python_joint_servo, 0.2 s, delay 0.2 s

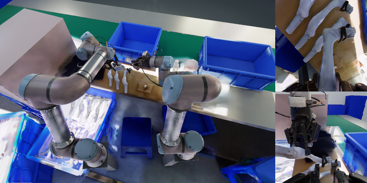R joints 88 -73 118 -179 -37 139, 595 16 250, 44 78 -44, 88 -48 3, 24. L joints 76 -69 87 -104 -125 -231, 587 143 215, -21 -54 -82, 66 -69 29, 36. Camera -180 22 1066, 53 -3 -85, -7 -100 -1
right.servo_j([1.530, -1.278, 2.066, -3.126, -0.645, 2.428])
right.gripper.move(0.024)
left.servo_j([1.334, -1.197, 1.514, -1.809, -2.175, -4.027])
left.gripper.move(0.036)

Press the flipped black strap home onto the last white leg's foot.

right.servo_j([1.460, -1.361, 2.116, -3.017, -0.598, 2.336])
left.servo_j([1.290, -1.221, 1.563, -1.901, -2.109, -4.000])
left.gripper.move(0.020)
